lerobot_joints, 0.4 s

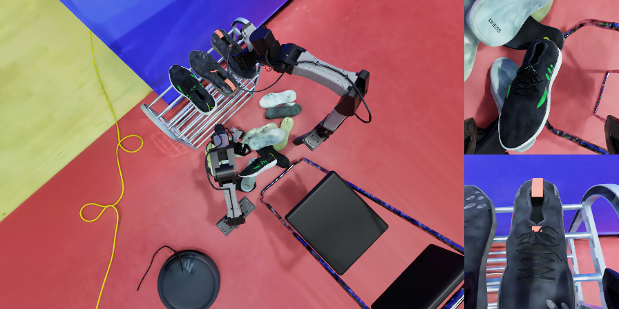R joints 15 103 95 -32 13 11, 504 -216 654, 76 -3 -64, -3 -100 0, 98. L joints -33 144 80 -43 40 34, 220 37 299, -54 -41 -73, -66 -33 67, 98. Camera 193 150 1432, 4 -4 -100, -70 -72 0
{"right_j1.pos": 14.9, "right_j2.pos": 103.3, "right_j3.pos": 94.5, "right_j4.pos": -32.4, "right_j5.pos": 12.6, "right_j6.pos": 10.6, "right_grip.pos": 99, "left_j1.pos": -33.0, "left_j2.pos": 144.2, "left_j3.pos": 79.9, "left_j4.pos": -43.2, "left_j5.pos": 39.7, "left_j6.pos": 34.2, "left_grip.pos": 99}

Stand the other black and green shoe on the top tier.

{"right_j1.pos": 14.9, "right_j2.pos": 103.3, "right_j3.pos": 94.5, "right_j4.pos": -32.4, "right_j5.pos": 12.6, "right_j6.pos": 10.6, "right_grip.pos": 100, "left_j1.pos": -34.6, "left_j2.pos": 168.6, "left_j3.pos": 99.9, "left_j4.pos": -53.6, "left_j5.pos": 45.1, "left_j6.pos": 53.8, "left_grip.pos": 100}
